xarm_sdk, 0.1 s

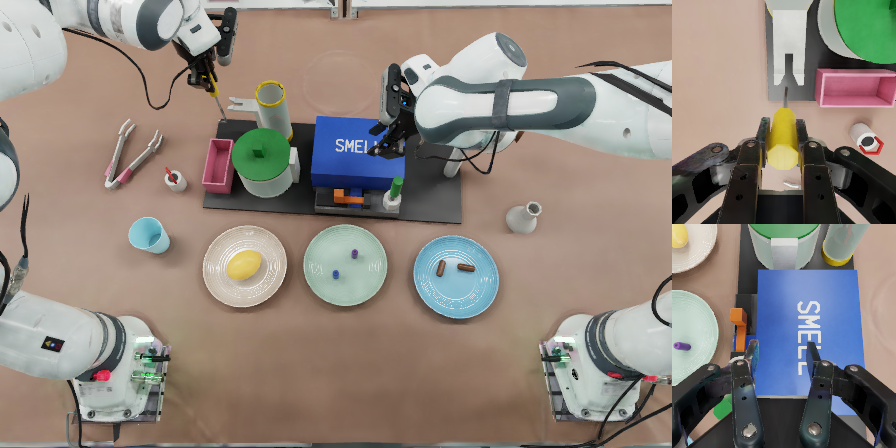R 416 -50 200, 4 54 -84, 100 -7 -1, 46. L 569 324 208, 1 -1 -100, -100 7 -1, 22. Camera -81 26 1034, 34 1 -94, 0 -100 -1
right.set_servo_cartesian([416.1, -49.7, 200.3, -179.6, -33.0, 85.6])
right.set_gripper_position(464)
left.set_servo_cartesian([568.8, 324.1, 208.1, -179.5, -0.3, -94.1])
left.set_gripper_position(217)

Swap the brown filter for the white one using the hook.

right.set_servo_cartesian([416.2, -49.8, 200.1, -179.7, -32.9, 85.6])
right.set_gripper_position(470)
left.set_servo_cartesian([567.8, 324.3, 275.0, -179.4, 0.2, -94.1])
left.set_gripper_position(2)
